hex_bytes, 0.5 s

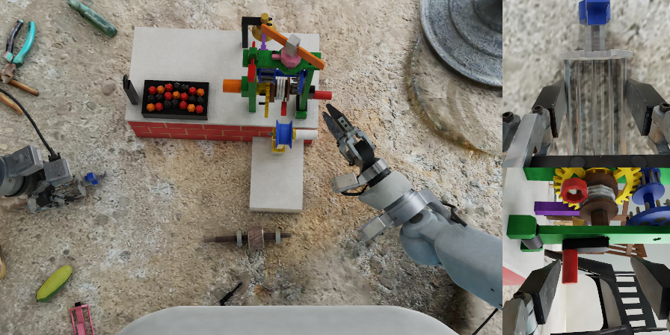R 144 1000 376, -60 -10 80, -1 -99 -13, 63. L -385 1187 271, 30 95 11, 35 0 -94, 48. Camera 1201, 0 97 26, 100 0 0

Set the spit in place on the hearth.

8008008008008008005EBB808165947AD81290EF44
